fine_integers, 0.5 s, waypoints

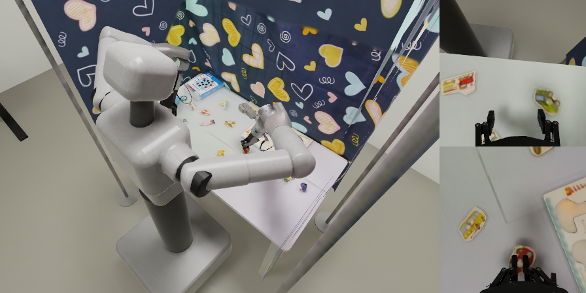R 410 -90 67, -7 31 -95, 94 -30 -17, 9. L 272 319 84, -56 -11 -82, -17 98 -1, 69. Camera -247 -557 1118, 43 42 -80, 70 -72 0
41025,-9007,6724,-23137,-16390,-1781,861,27246,31907,8420,2166,-25259,793,6894

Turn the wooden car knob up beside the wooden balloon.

41005,-8928,5710,-23861,-17820,-1098,0,25570,35778,7888,548,-25617,-604,7000
